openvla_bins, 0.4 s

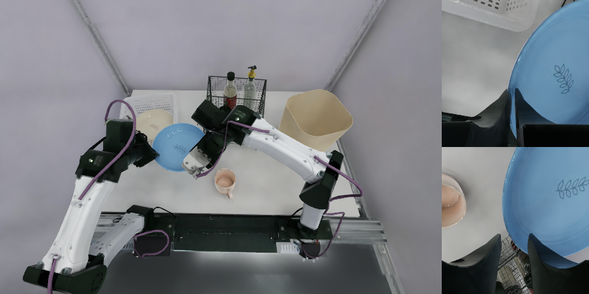R -53 20 688, -49 46 74, -73 -68 -6, 28. L -234 23 699, 6 -19 98, 84 -52 -15, 3. Camera 837, -1 -51 -86

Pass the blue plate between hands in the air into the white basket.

138 125 114 125 134 128 84 127 128 128 128 127 128 0
